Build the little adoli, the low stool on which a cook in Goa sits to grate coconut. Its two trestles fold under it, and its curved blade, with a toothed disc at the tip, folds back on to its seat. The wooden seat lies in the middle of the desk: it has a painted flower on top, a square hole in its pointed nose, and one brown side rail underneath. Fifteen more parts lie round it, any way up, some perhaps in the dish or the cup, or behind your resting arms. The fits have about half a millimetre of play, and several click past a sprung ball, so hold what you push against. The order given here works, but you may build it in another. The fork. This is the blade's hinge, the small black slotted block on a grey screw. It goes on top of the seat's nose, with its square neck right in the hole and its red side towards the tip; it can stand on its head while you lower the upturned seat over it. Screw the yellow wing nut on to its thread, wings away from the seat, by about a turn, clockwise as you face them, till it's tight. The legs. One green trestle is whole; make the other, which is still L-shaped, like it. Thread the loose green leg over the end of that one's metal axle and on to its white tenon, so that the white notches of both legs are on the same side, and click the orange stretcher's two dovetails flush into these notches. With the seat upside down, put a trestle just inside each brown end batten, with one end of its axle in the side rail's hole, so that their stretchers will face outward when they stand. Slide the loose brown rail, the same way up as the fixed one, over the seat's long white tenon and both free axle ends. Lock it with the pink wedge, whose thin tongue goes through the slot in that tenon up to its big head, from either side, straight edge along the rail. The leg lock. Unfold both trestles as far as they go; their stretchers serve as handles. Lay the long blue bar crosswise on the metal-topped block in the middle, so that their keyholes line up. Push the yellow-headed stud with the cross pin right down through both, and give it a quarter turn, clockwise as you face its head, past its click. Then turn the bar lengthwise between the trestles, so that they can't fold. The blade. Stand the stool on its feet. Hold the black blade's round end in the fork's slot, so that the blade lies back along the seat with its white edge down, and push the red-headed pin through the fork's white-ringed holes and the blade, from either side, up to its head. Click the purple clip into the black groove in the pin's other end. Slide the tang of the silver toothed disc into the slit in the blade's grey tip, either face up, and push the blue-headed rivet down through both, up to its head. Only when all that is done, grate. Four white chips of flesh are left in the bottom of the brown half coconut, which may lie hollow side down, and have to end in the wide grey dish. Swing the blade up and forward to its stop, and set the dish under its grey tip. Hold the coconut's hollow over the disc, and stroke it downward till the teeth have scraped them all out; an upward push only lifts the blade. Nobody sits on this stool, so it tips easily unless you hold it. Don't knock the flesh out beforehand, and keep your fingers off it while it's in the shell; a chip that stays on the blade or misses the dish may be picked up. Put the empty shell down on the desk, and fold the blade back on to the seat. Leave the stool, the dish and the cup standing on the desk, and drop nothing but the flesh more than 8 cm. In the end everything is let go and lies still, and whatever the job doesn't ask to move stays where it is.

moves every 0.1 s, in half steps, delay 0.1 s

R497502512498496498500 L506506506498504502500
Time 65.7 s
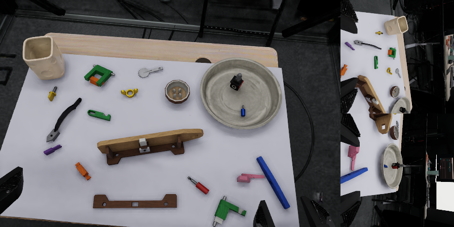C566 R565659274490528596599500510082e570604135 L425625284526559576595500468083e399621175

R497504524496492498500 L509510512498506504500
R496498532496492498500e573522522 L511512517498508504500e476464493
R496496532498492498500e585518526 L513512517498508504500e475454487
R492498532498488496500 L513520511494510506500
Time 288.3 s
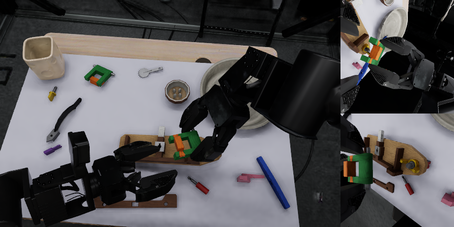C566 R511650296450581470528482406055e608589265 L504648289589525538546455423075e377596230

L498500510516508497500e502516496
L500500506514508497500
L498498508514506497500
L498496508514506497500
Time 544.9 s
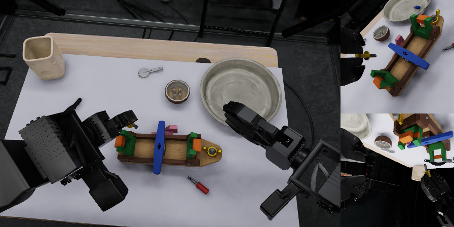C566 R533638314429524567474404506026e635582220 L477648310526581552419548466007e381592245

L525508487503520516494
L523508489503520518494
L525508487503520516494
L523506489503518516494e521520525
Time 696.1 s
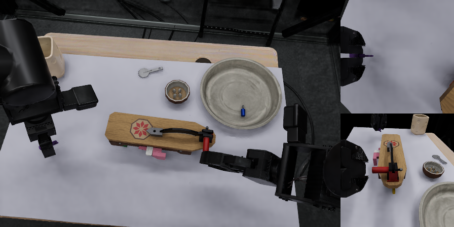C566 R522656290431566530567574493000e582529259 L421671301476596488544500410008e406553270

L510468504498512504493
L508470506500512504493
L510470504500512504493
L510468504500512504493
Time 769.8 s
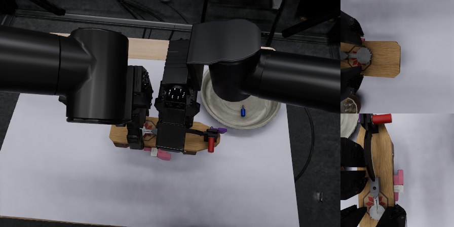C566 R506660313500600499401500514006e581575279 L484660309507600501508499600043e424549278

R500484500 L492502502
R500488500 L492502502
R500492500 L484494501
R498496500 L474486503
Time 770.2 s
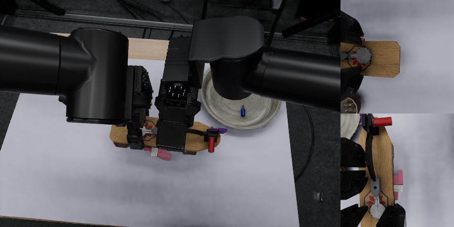C566 R506658313500600499401500514006e581575279 L484660308507600501509499600043e423548278

L470482504
Re504508498 L470482504
Re504510498 L468490504
L466496504
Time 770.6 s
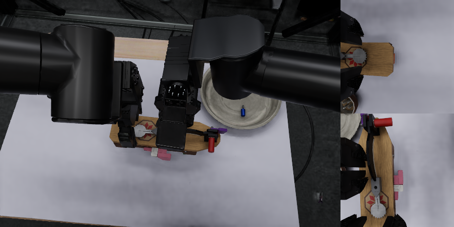C566 R506658313500600499401500513006e581575279 L479657309507600501509499600043e419547275

L464500502
L464500502
L464502504
L470502502
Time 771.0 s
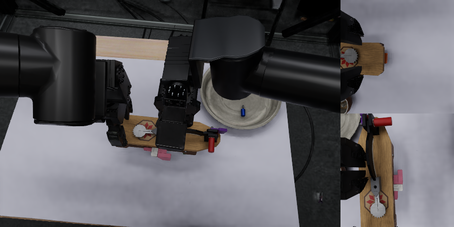C566 R506658313500600499401500513006e581576279 L473657309507600501509499600043e415546273

L482502501
L492500502
R508490500504500500500 L494500502
R514480503 L494500502
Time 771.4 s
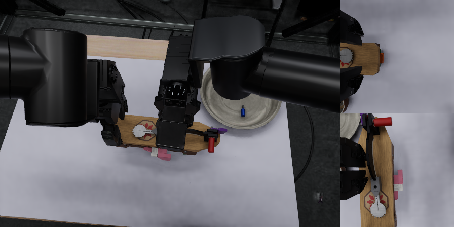C566 R506658313500600499401500514006e582575279 L471657309507600501508499600043e413546272

R514472505506500500500 L494500502
R514472503 L494502502
R514474503506498500500 L494502500
R514474503
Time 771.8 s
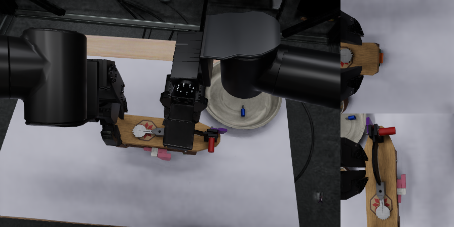C566 R509653314500600503401500514006e585573277 L471657309507600501508499600043e413546271

R514472503506498498500
R508482502
R510484502504500500500e514502495
R518484503506500500500e522502491
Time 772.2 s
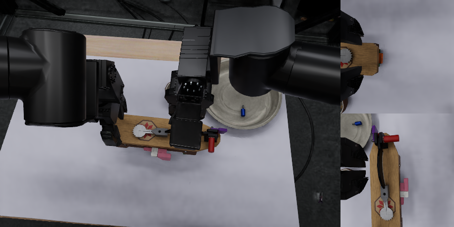C566 R513649315501600507401500513006e589571276 L471657309507600501508499600043e413546271

R520482503506500500500
R520482503506498498500
R522480507508498498500
R522480505508498500500
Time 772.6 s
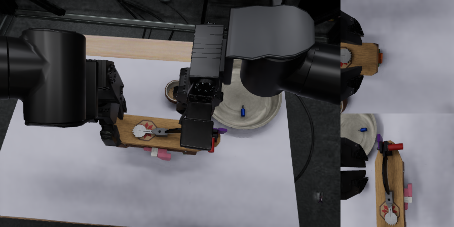C566 R517646316501599511401500513006e593570274 L470657309506600501508499600043e413546271

R518484503
R518490503506500500500
R522494505508500498500
R526496505510498499500
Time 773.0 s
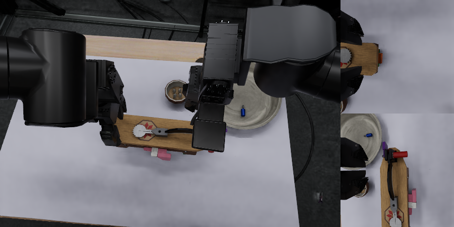C566 R521643317501599515401500513006e597569272 L470657309506600501508499600043e413546271

R526498505508498500500
R528498503508498500500
R528498503508498498500
R526498503508498498500
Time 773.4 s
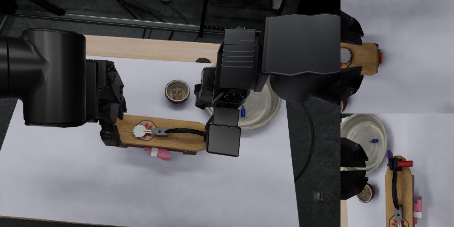C566 R528643319502597522401499512006e603569268 L470657309506600501508499600043e413546271

R516500503e516510491
R518500501506500500532e517512489
R520502501506500500532
R524502503508500500525
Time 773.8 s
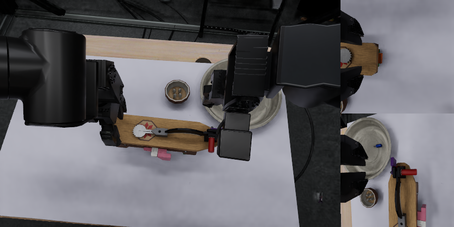C566 R532643320503596527401499512020e606570266 L470657309506600501508499600043e413546271

R526504505508498498510
R528504503506498498500
R526504503508498500500
R526502503508498500500
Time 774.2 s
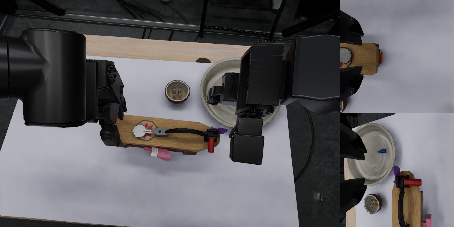C566 R538643322503595532401499511036e611570263 L470657309506600501508499600043e413546271

R516502499
R512510501504500498500
R514516503506500498500
R518524499504498500500
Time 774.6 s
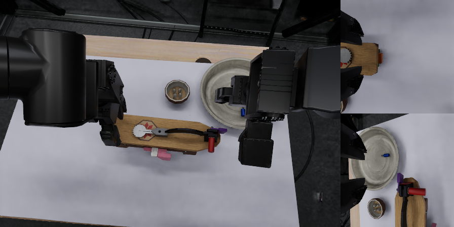C566 R542644323504593537401500511036e614571260 L470657309506600501508499600043e413546271

R518524501504498500500
R518524501504500500500
R518524499504500500500e515522487
R512516499e510518491
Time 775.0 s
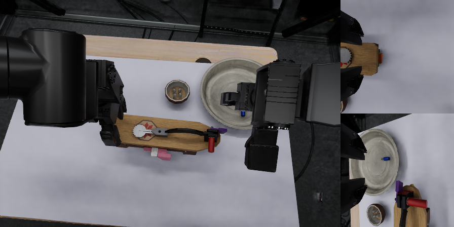C566 R547649324504591541401500510036e617574257 L470657309506600501508499600043e413546271

R506520496502500500500
R506522502
R508532496502498500500
R508530498
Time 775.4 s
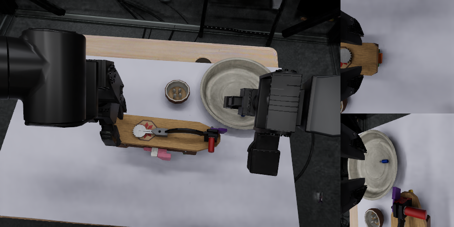C566 R548652324504590543400500510036e618577256 L470657309506600501508499600043e413546271

R508532496
R508528500502500500500
R510526501
R504522496
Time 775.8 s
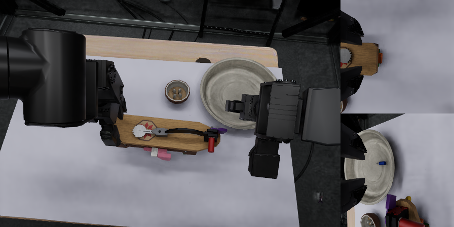C566 R550658325504590544400500510036e619579255 L470657309506600501508499600043e413546271

R504520498502500500500
R506518500
R504520496
R502518498
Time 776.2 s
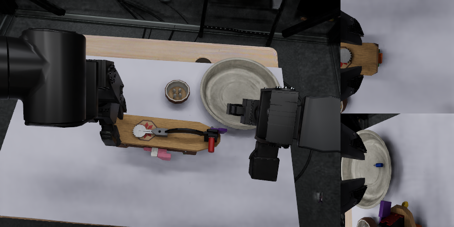C566 R551662325504589545400500510036e620581254 L470657309506600501508499600043e413546271

R504516500502500500500
R504516500
R502514498
R502512498
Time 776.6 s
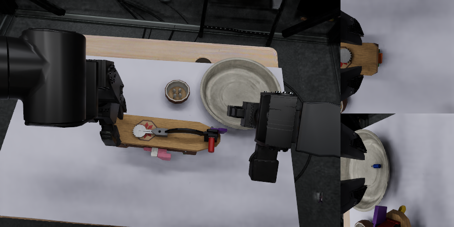C566 R552664325504588546400500510036e620582253 L470657309506600501508499600043e413546271

R504510500
R504510500e504514494
R502510500502500500500e502514494
R500510498
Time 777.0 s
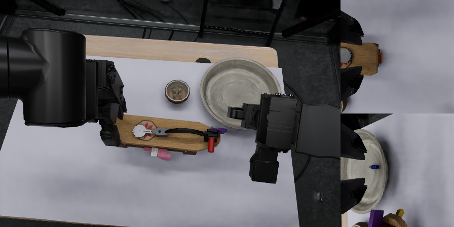C566 R553666325504588547400500510036e620583253 L470657309506600501508499600043e413546271

R500508498
R500508498
R502508500
R502510498
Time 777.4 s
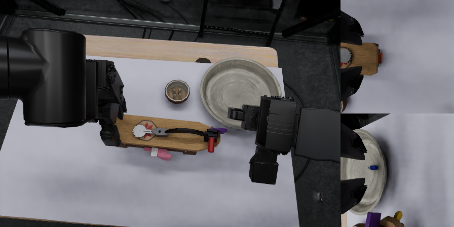C566 R553668325504588547400500509036e620584253 L470657309506600501508499600043e413546271

R502510500
R502510500502500500500
R502508500
R500508496
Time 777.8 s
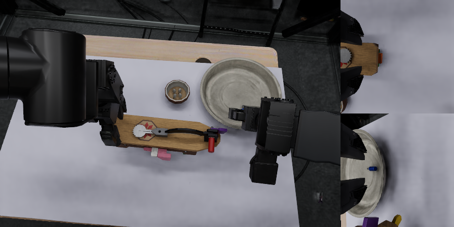C566 R554669326505588548400500510036e620585252 L470657309506600501508499600043e413546271

R498504498
hold
hold
hold
R499518510500500500487
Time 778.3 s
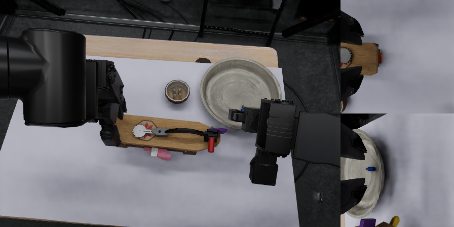C566 R554670325504588548400500510036e620585252 L470657309506600501508499600043e413546271

R501530518502500500487
R503530516502502500489
R503524512500502500495
R501522512
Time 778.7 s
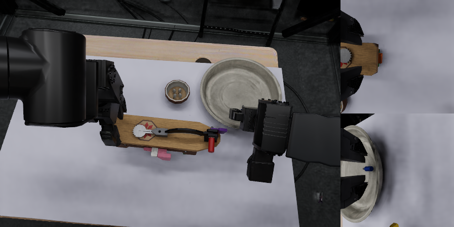C566 R554674328504587549401499510025e619587254 L470657309506600501508499600043e413546271

R501520510
R502512504
R502510506
R500510508
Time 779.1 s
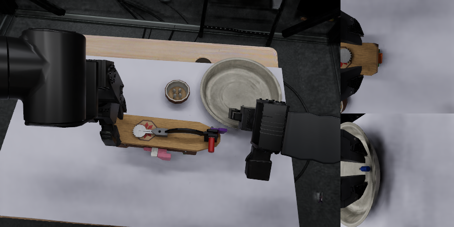C566 R555678330505587549401499510024e618588255 L470657309506600501508499600043e413546271

R500514506
R500514506
R502514508
R502508504
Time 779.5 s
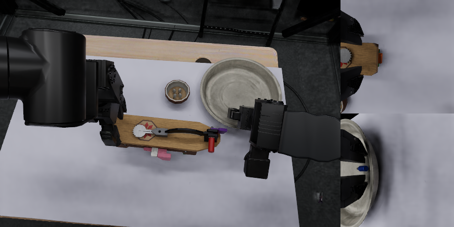C566 R555680331505587549401499510024e617589256 L470657309506600501508499600043e413546271

hold
hold
hold
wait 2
R500502498500500500477
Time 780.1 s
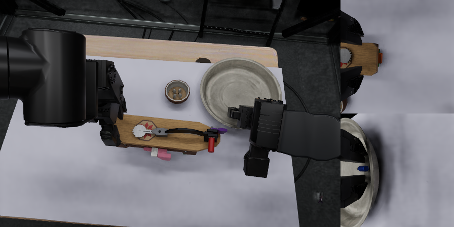C566 R555680332505587549401499510024e617590256 L470657309506600501508499600043e413546271

R500502498500500500477
R498504496498498500484
R496504494498498500490
R496504494498500500490
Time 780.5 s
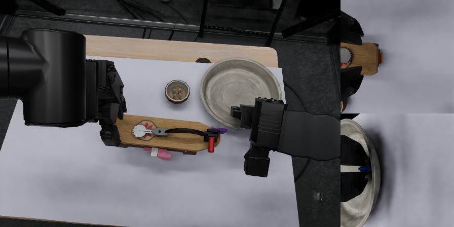C566 R555680333505586550401500510011e617590256 L470657309506600501508499600043e413546271

R496504494498500500490
R496504494
R496504494
R498504494
R498504494
R498504496
R498504496
R498504494
R498504494
R496492494 L500496500502496502500
R494480494496500502490 L502494500502492502500
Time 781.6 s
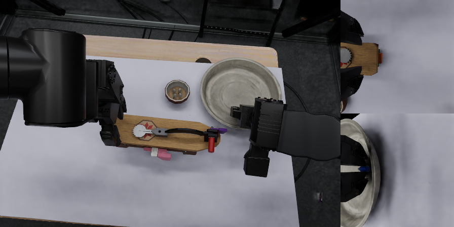C566 R555680332505587549401500510011e617589256 L470657309506600502506498600043e413546272

R494470498498502504490 L506492498500492502500
R498460508 L504492500500492502500
R498460508502502502490 L504492498502490502500
R496460508500502502490 L504492498502490502500
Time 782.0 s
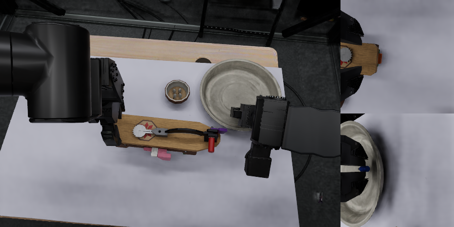C566 R554676330504588547401498511011e618588255 L470655309504600502501498600043e414546272

R496460510 L504492498500492500500
R496458510502502502490 L504492498500492500500
R498470508 L502494500
R498470508502502502490 L504494500500494502500
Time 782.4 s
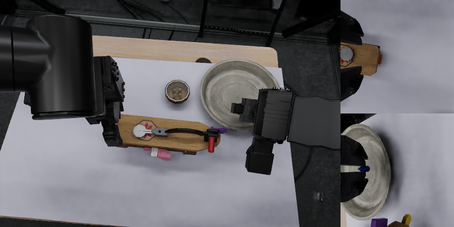C566 R553670330503589546401497513011e618585255 L470654309503600503494497600043e415545272

R496468504500504504490 L502494500502492502500
R494460508500504504490 L504492498502492502500
R494460508500504504490 L504494498500492502500
R494460508e504498496 L506492500500490502500
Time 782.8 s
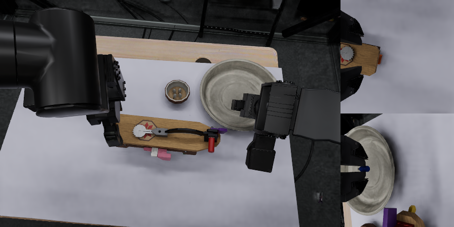C566 R552666330502590544401495515011e618584255 L470653308502600504489496599043e416545272

R496460506500504504490e504498496 L504492498500490502500
R494462504500504506490 L504492498500492502500
R496462506500504504490 L504492498502492502500
R496472506 L504494500
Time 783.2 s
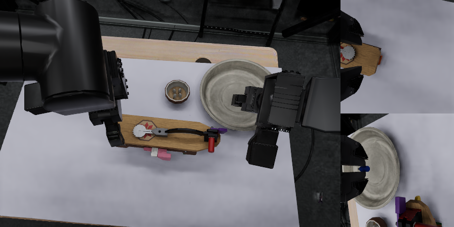C566 R551660329501591542402493517011e619583255 L470652308500600504482496598043e418544273

R496470508502502502490 L504494498500494500500
R494466504500504504490 L502494500500492502500
R492460506500506504490 L502492500502490502500
R492460506500506504490 L504492500502490502500
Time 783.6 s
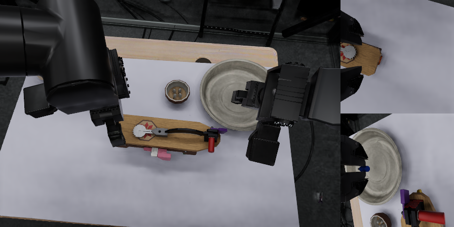C566 R550655329500592540402492520011e619581255 L471651308499600505476495597043e419543273

R492460506500504506490 L504492498500490502500
R492460506500504506490 L502492498500490502500
R494462506500504504490 L500492498502490502500
R496466506500504504490 L500494500502492502500
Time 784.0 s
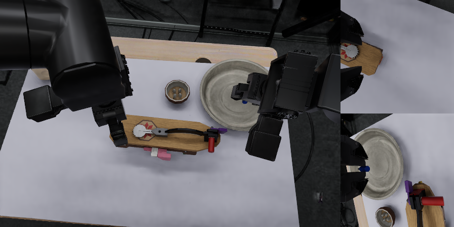C566 R548650328498593538403489523011e619579255 L471649307497600505469494595043e421542273

R492466506498506506490 L500494498500490502500
R490464503498508508490 L500494498500488504500
R488464505498510508490 L500492498502488504500
R486464503496510508490e496502506 L500492498502486502500
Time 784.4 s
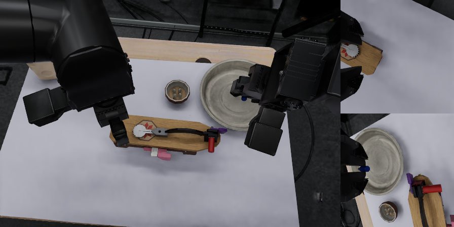C566 R547645327496594535405485528011e619578255 L471648307495600505462493592043e423540273

R486464503496508508490e496502506 L502492500502486502500
R488468503498506508490 L502492500500488502500
R484474499496510510490 L504490498502484504500
R478476497491514514490 L502490500502480504500
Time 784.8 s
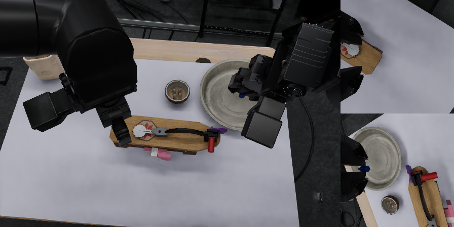C566 R543639326492595530408481535011e618578256 L471646306492600506452491587043e427537272

R476476497491514514490 L502488498502478504500
R484480501494512510490 L500490500502482504500
R480486499491512512490 L500490498502482504500
R474492495489516515490 L500490500504478504500
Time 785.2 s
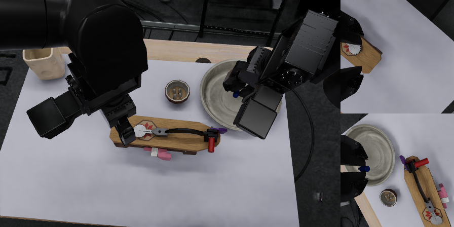C566 R539637325486596524413477544011e617578257 L471644305489599505442489581043e431533271

R474494495489516515490 L502490498504476506500
R472494495489516517490 L500490498502474506500e518492499
R472492495489516517490 L500490498500474506500e512498503
R474492495489516515490 L502492496500474504500
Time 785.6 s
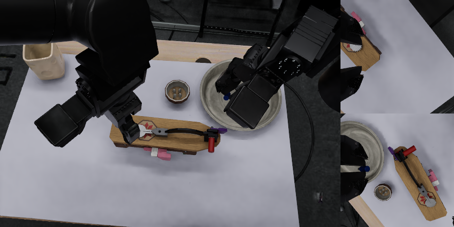C566 R533637322476596516423472557011e616580258 L472641304484599503427486567043e436530269

R470492494489516515490 L502494496500474506500
R470494493489516517490 L500492498498474506500
R472494493489516517490e496520502 L500494500498474506500e504508508
R472494493487516515490e496520502 L500496500500474506500e492514510
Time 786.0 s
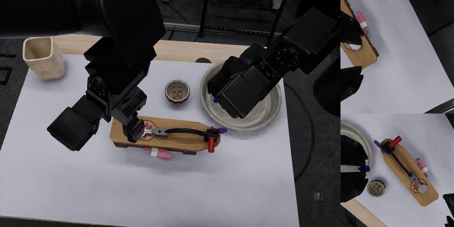C566 R528637320468594511433469567011e615581259 L472640303480598499418483555043e439528269

R470492493487516517490 L506500494496474502500
R470492494489516517490 L506498494496474504500
R474492495489518515490 L500498498498474506500
R472494493487516515490 L500498498500474506500e486512507
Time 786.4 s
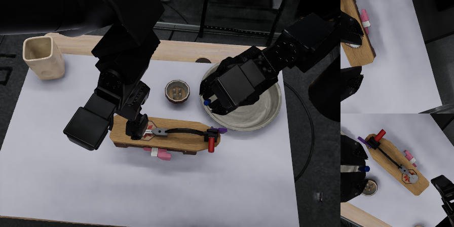C566 R523637318458591506445469578011e615585259 L473639302477597493410482539043e440530270

R470492493489516517490 L500498498500474506500e473520513
R472494495489516517490 L508504490496474502500
R474494493489516515490 L508502492496476502500
R474494495487516515490 L500502496498476504500e488512507
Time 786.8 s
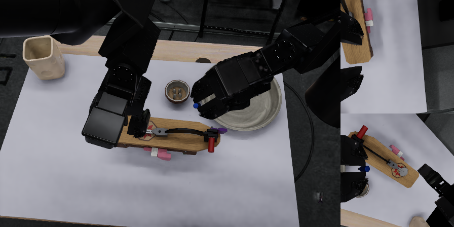C566 R516637316447585503460472587011e614588259 L473639301476596486404479520043e437532272

R472492493487516515490 L500500498498474506500e480516509
R472492495489516517490 L506502490496474504500
R472492493489516517490 L508502492496476504500
R474496493487516515490 L502502494498476504500e488512505
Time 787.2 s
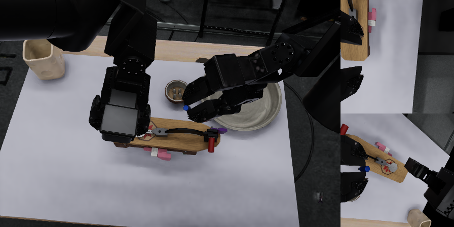C566 R511636314439579501472477593011e614591258 L473639300475595481403476505043e436533272

R474498495489516515490 L500500496498474504500e480514507
R472498495489516515490e494536494 L506500492496474504500
R474502493489516515490e494538492 L506500492496476504500
R474504493489514517490 L502502494496478502500e486512505
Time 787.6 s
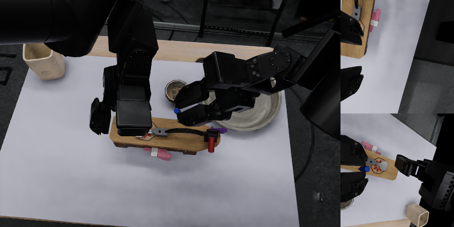C566 R504637311429571502487484598011e613598257 L474639299477594473405472486043e433535273

R478508495489514515490 L500502496496478502500e478516505
R484506497492512510490 L506502494496482500500
R484506495492510510490 L506500494496484500500
R480508497493512512490 L504500496496482500500
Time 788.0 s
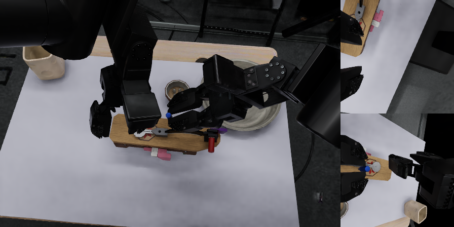C566 R500639310424564503496491600011e613603255 L474639298480593468408471474043e431537274

R482512497491512512490 L500502496496482500500
R484510495491510512490 L500502498496484502500e484510503
R488506499496508508490 L500500498498488502500e484512503
R492506502498506506490 L506500496498488498500
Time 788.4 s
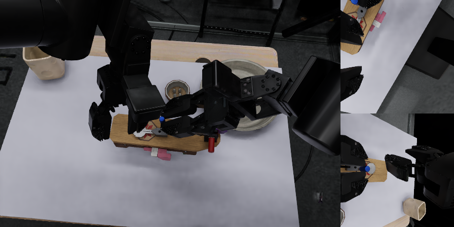C566 R497642308420559505504496600011e612608253 L474639298482592464411469465043e430537274

R492506502498504506490 L504500496496486498500
R492508502496504506490 L502500496496486500500
R494508502496506504490 L500502498498488502500
R496506504498506504490 L500500498498490502500
